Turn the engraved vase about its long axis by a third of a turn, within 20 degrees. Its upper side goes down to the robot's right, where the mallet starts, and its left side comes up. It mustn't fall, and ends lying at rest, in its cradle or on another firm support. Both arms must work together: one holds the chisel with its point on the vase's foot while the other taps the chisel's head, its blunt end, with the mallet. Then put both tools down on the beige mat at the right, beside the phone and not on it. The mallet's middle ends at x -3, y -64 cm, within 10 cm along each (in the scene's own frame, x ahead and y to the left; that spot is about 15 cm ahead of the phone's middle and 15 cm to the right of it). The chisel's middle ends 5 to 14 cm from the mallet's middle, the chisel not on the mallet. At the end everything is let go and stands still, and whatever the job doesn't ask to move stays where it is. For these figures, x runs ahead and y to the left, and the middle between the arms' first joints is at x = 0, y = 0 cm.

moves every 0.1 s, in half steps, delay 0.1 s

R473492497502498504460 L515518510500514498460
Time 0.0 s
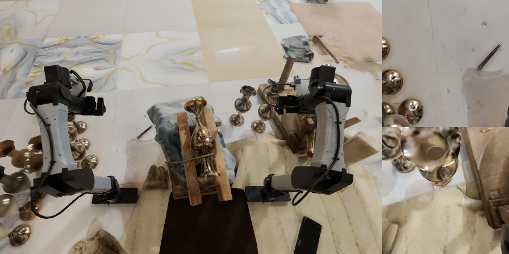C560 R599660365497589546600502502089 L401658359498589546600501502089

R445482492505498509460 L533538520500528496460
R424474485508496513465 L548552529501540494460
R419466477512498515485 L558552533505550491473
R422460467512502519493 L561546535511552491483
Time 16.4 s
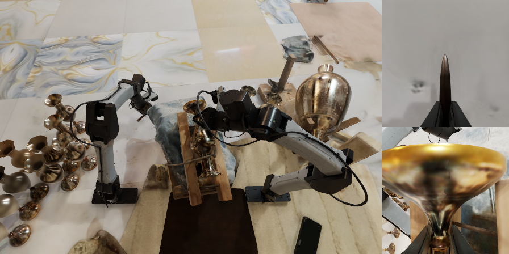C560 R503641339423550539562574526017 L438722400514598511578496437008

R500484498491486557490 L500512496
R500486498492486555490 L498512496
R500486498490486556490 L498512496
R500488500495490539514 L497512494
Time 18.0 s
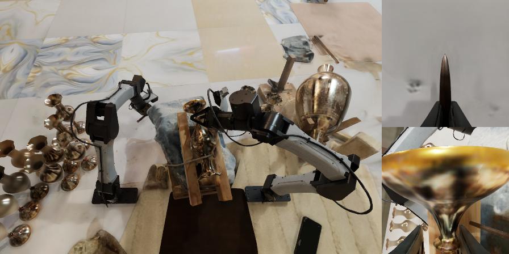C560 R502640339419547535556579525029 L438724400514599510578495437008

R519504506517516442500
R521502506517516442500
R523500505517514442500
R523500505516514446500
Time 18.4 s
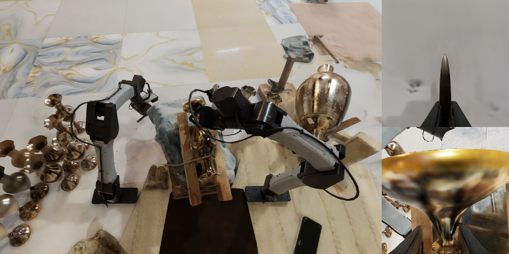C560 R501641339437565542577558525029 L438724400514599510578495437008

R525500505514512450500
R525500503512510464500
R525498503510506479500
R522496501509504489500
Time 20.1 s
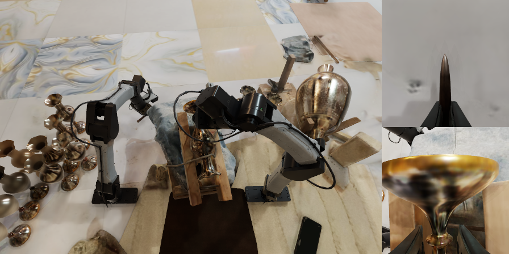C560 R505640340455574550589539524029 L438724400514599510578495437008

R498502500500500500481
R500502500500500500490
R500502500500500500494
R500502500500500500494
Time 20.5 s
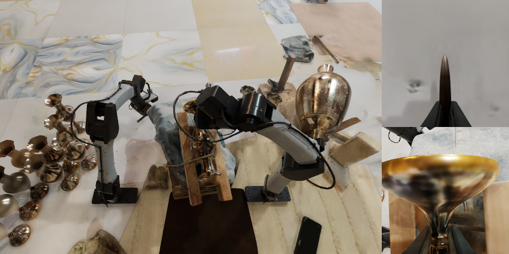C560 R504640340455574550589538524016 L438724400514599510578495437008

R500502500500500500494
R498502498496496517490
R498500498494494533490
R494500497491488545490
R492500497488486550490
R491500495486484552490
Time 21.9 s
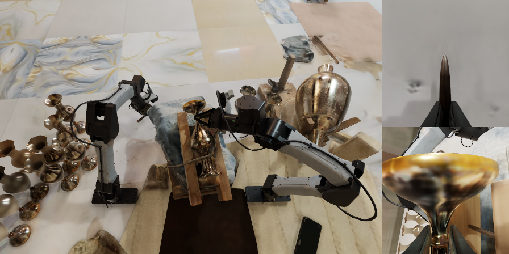C560 R504640340410526534535591523016 L438724400514599510578495437008

R493494493498490518514
R493494493499492510511
R495490493499494508500
R497492494499494506500
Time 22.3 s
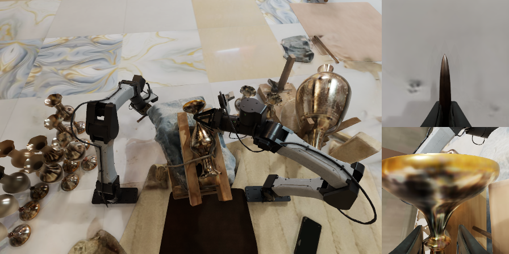C560 R504640340408522532530592524029 L438724400514599510578495437008

R497492494499494506500
R525486489500496504500 L494472497500496498493
R552480484 L487444495501492494493
R577486485502500498533 L479418492504486485493
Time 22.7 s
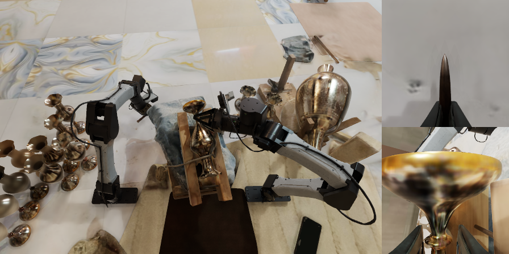C560 R506639340407520531528593523029 L438723399514599509578495438008

R587494486503502494533 L475394493508480479493
R584522494502504484518 L475376489511476473493
R579546501499504476500 L478372486513476470493
R577560501497506472500 L486378482512476468493
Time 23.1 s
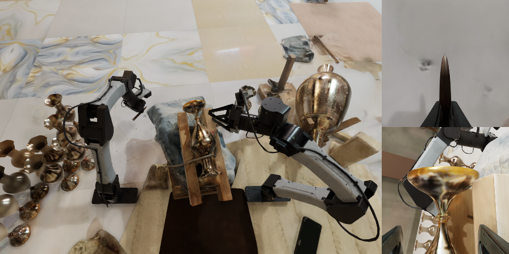C560 R520636340409520537530592524062 L432711398522597514584488447008

R576562499496506470500 L491384477510476467493
R577560491499506472500 L505386475510474465493
R577558489499504472500 L517386476508470463493
R577560483495504472500 L531386476505468459493
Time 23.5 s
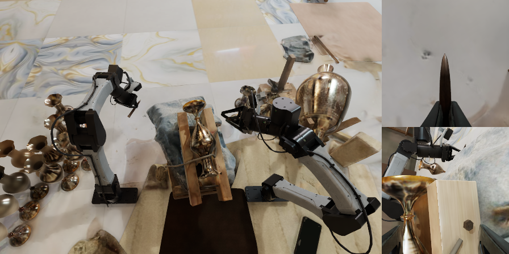C560 R533643343415530544542588521062 L430697395533592521588478458008

R574560479493504473500 L542388477503468457493
R573562469491504475500 L548390480501468456493
R572562463491504477500 L554388482499468456493
R569562454489504479500 L560390479497468456493
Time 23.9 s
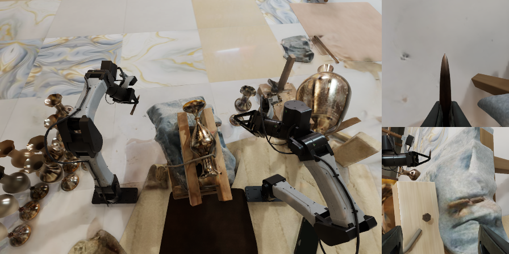C560 R546650343423539551553584516062 L435684392545585526588461474008

R564562448486504480500 L564390476495470454493
R555562439484504484500 L571394471491474455493
R551568436480504486500 L573394471489476455493
R540576431475504491500 L575396467487478455493
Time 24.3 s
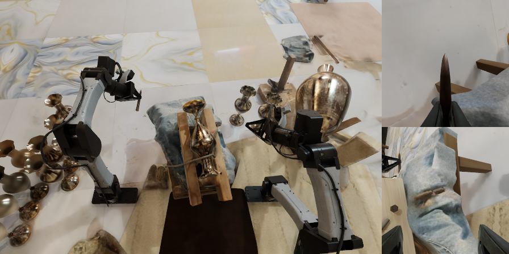C560 R558657338432547556560580507062 L443673390556577530582444490008

R530578430471504495500 L572398463485478455493
R513586436466500500500 L572398459483480456493
R506590445462496502500 L571398457481482456493
R497592458458492503500 L571398455479484456493
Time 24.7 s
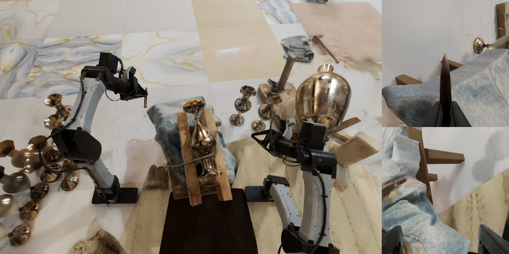C560 R563670332437556554562578491062 L452663386566569529571430506008

R494590468458490503500 L569400452477486458493
R487588477458486499500 L568400448475488459493
R486588482459484495500 L566400444473490459493
R486588486463484490500 L561402438471492459493
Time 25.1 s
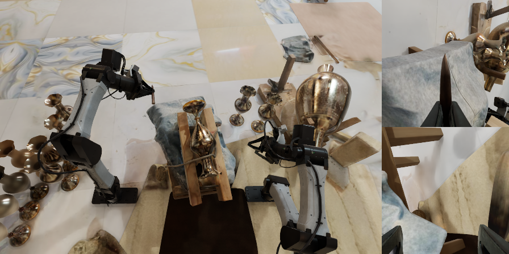C560 R562684329434566537563575478062 L462653380575561525557421521008

R491588493466488486500 L559402435469492461493
R493588491468490484500 L556404431469494461493
R493586489472490481500 L554402427468496464493
R494586485473490479500 L550402426468498464493
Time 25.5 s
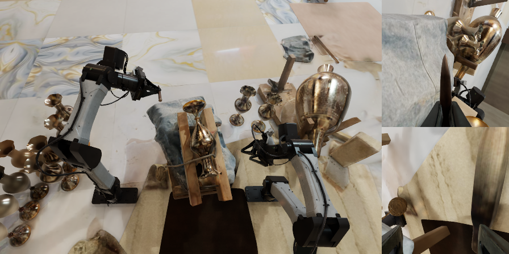C560 R560698328436574519569567472062 L470644372583553519543418539008

R494584481473490477500 L548402426468500464493
R497578478477492477500 L541410425466502468493
R500566480481494478500 L536416429470504471493
R502554482486496482500 L529422438477504475493
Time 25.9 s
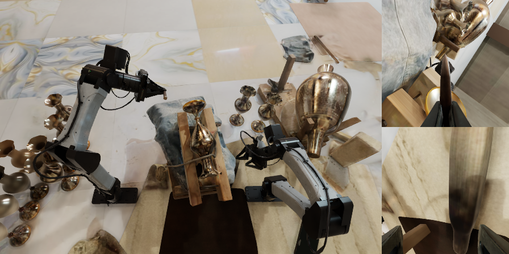C560 R558712325444583503578554469062 L477633363590543510531423556008

R505532487490500487500 L518440452486504482493
R507522487491500489500 L513444456490504483493
R506516485491500491500 L511446460492506485493
R506518481491498491500 L511448458494506485493
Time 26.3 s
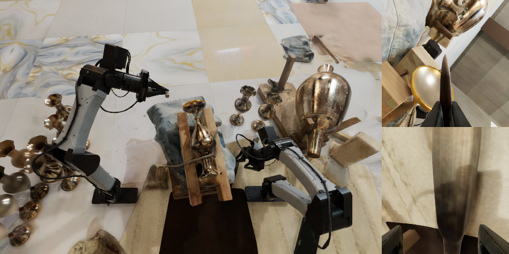C560 R558715326446584502580552468062 L479630360591540507527427563008

R506516479491498491500 L511448458496506486493
R506514479491498493500 L511454460496506486493
R506512479489498493500 L510456463497506488493
R508514479489498493500 L508454463499506488493
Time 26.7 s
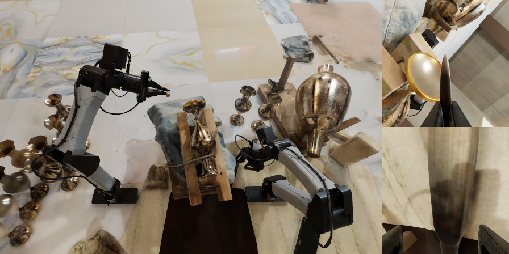C560 R557717325447585502580550469062 L480628357592538504525431567008

R507514477489498493500 L508454463501506488493
R508512479491498493500 L506458467503506488493
R506508479491498493500 L505462471505506489493
R506506481491498493500 L503464475507506491493
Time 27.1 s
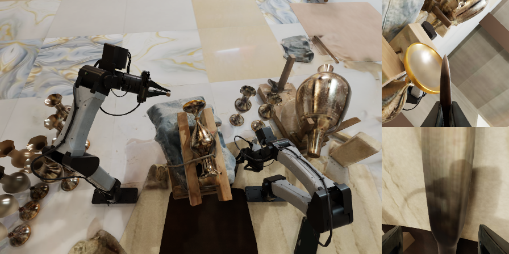C560 R557718325448585501581550469062 L481626355593536503524433570008

R506506481491500495500 L504468479509506491493
R506504481491500495500 L504470479509506491493
R506504483491500495500 L504470479509506491493
R504502485494498497500 L504474481507506493493
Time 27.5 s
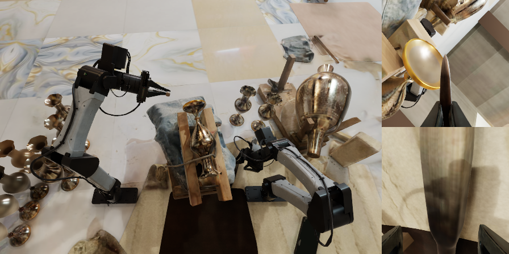C560 R558718324449586500582548468062 L481625354594535502524432569008

R505502489 L503480488505504495493
R503500494 L502490496
hold
hold
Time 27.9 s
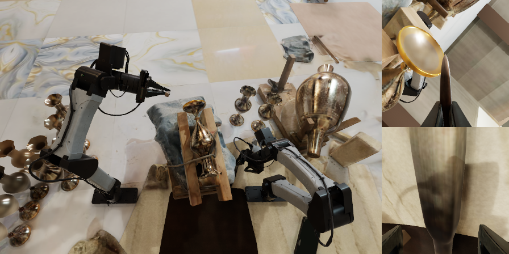C560 R558719323450587497582546467062 L481622352595533501524430567008

hold
hold
hold
R485518508497500492500
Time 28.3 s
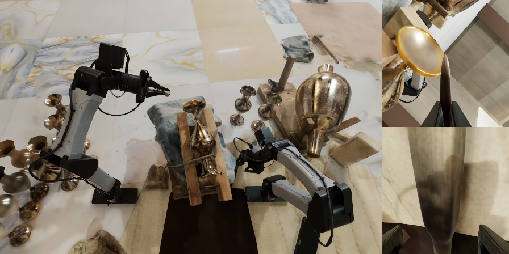C560 R558719322450587497583546468062 L481622352595533501524429567008

R471536513494500483500
R468546516491502471500
R472548519489508461500
R479542525493514459500
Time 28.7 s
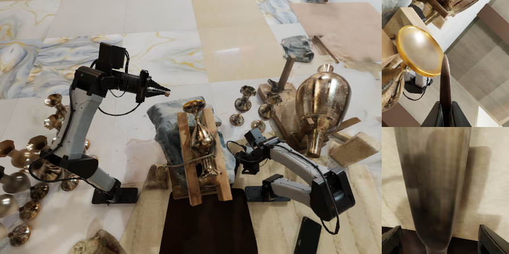C560 R555726320464592485590531469062 L481622352595533501524429567008

R479532531499514460500
R485528530500514466500
R491524525500514470500
R494514521504512479460
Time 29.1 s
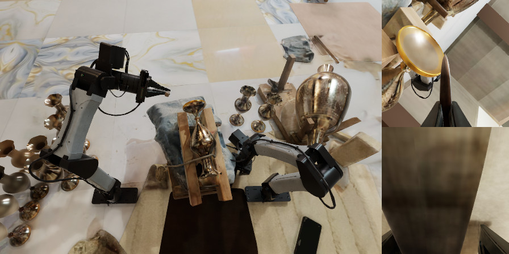C560 R552732321482596480594511467062 L481622352595533501524429567008

R494504519507510489460
R498498516505508495477
R498498516505506495477
R498498516506506497477
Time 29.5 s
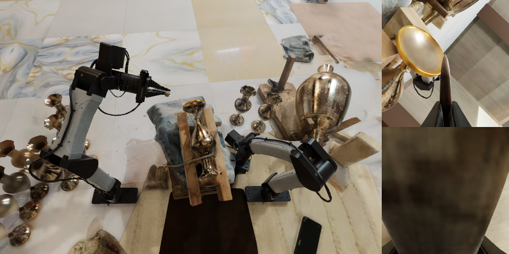C560 R552733321484597480594508466044 L481622352595533501524429567008

R516478520506506497490
R537458524506504497490
R555440524506502497490
R560428513
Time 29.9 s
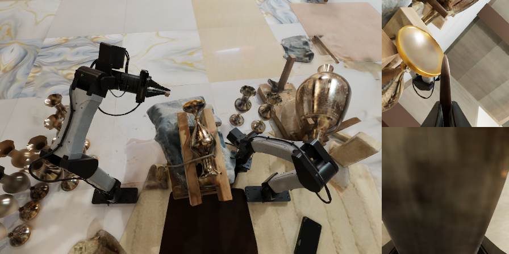C560 R556729325485598485592508461044 L481622352595533501524429567008

R544446497498492500490
R524468485494490501490
R510486481492490501490
R502490486494494503490
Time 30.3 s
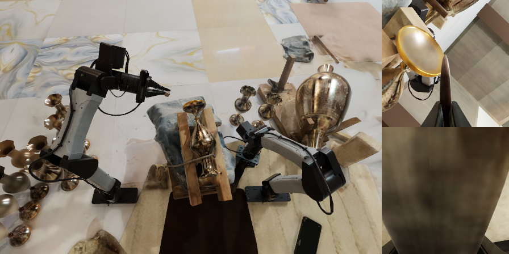C560 R562724327487598485592507462044 L481622352595533501524429567008

R499490490496496504490
R497490492496496504490
R497490494
R496490496
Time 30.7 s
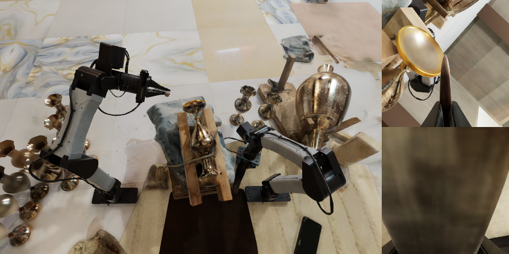C560 R562724325488598484593506464044 L481622352595533501524429567008

R496494498
R496496498
hold
hold
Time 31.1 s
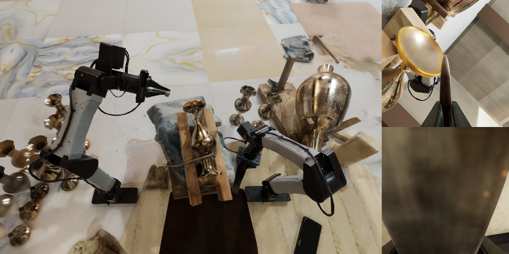C560 R562723325486598483593507464044 L481622352594533501524429567008

hold
hold
hold
R510476513504502504490 L518498480500506500493
R521452524509504507490 L536496460502512498493
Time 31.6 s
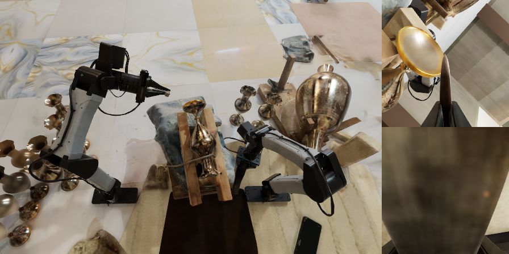C560 R562722325485598483593508464044 L482622352594533501524429567008

R532432528513504511490 L550492442502518498493
R537424520515502510490 L549488438500520498493
R539428505513498509490 L547486438500518498493
R540428497513496507490 L545484438500518498493
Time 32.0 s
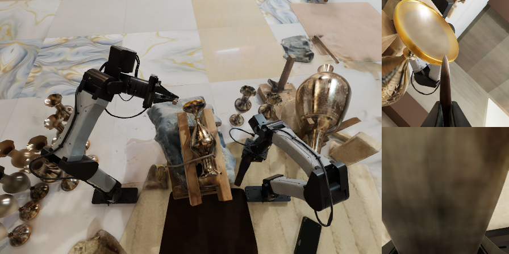C560 R568710332479598496589518459044 L490622342594533489532429563008

R532426500516490502490 L545492458500514496493
R525424507522486499490 L542500479500510496493
R514424516530482494490 L533508506
R511424525533482492490 L528520519
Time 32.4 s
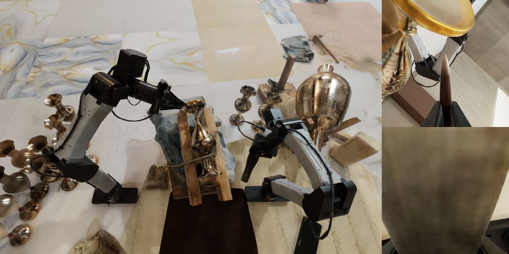C560 R572697333476597507590525464044 L496620336593531482536427559008

R506424532537482488490 L521522522
R500424538539482485490 L516518514
R493424541543482485490 L511512509
R489422544545482487490 L509510505
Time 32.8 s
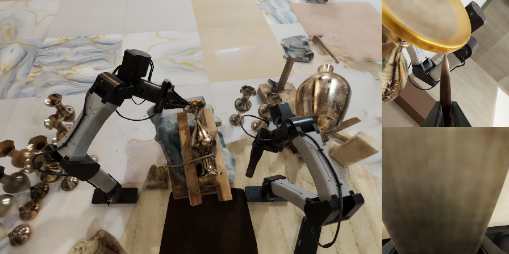C560 R571684336478595522594527478044 L498622338593531483535428559008

R487420544545486489490 L506510503
R485416546545488493490 L506510503
R481414545548490494490 L504508504
R477412545548492496490 L504506502
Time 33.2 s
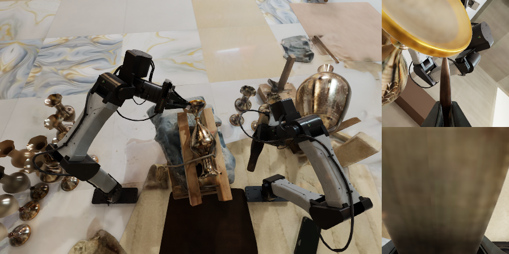C560 R568672339478590537596527491044 L499622338593531482536428560008

R473408543548492500490 L502504502
R471402546551496504490 L500504502
R469398544551498508490 L498502504
R465394542552498512490 L498502504
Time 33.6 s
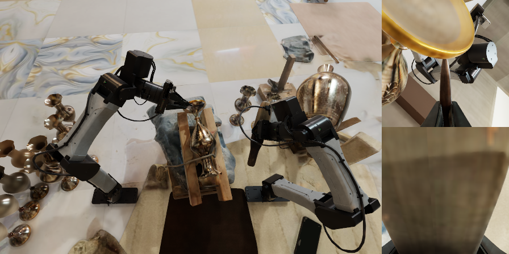C560 R564661340475583549596526505044 L499623338593531481536429560008

R465388542550500516490 L498502504
R463386541551502520490 L498502504
R462384537549502524490
R460382533547502527490
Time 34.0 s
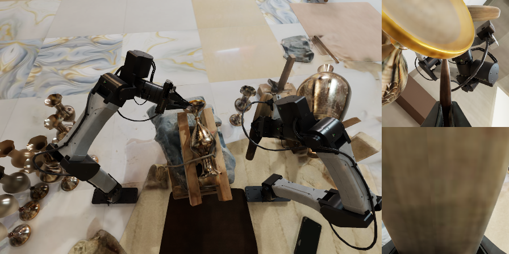C560 R559648340467573560594529516044 L499623338593531481536429560008

R463378529548502531490
R463374525546504533490
R462372521545504537490
R464368518543504539490
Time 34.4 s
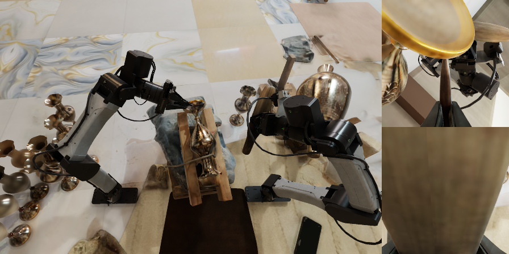C560 R555636338457561567590535526044 L499623338593531481536429560008

R467366514541504543490
R469366510538504546490
R470364504536504548490
R474362501532504553490
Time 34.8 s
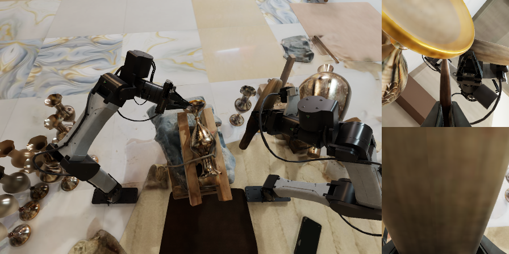C560 R552622334446546571583542536044 L499623338593531481536429560008

R474360499529504555490
R475362497525504557490
R471364491519500560490
R469368490515498561490
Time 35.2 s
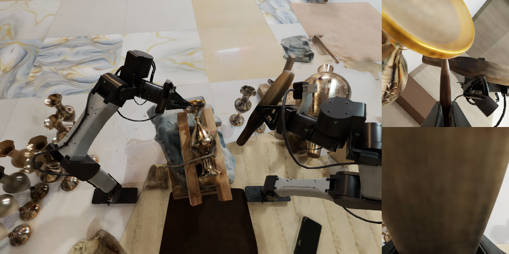C560 R549609329434530569572552545044 L499623338593531481536429560008

R460376485507496562490
R449382478503494560490
R434406474496492553490
R425426477491494545490
